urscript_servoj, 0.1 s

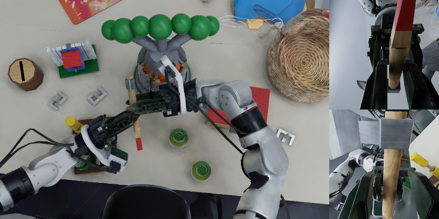R joints -77 -34 44 31 96 59 52, 273 67 206, -22 97 1, 50 13 -86, 37. L joints -33 87 -53 -33 52 12 37, 259 56 197, 53 -83 19, 51 13 -85, 14. Camera 96 -14 917, 24 2 -97, 7 -100 0
servoj([-1.3443, -0.5874, 0.7682, 0.5407, 1.6734, 1.0280, 0.9075]) # right
rq_move(141) # right
servoj([-0.5797, 1.5182, -0.9327, -0.5843, 0.9095, 0.2170, 0.6395]) # left
rq_move(212) # left

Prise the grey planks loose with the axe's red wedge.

servoj([-1.3377, -0.5896, 0.7588, 0.5334, 1.6856, 1.0216, 0.8926]) # right
rq_move(249) # right
servoj([-0.5773, 1.5187, -0.9304, -0.5853, 0.9092, 0.2148, 0.6386]) # left
rq_move(254) # left
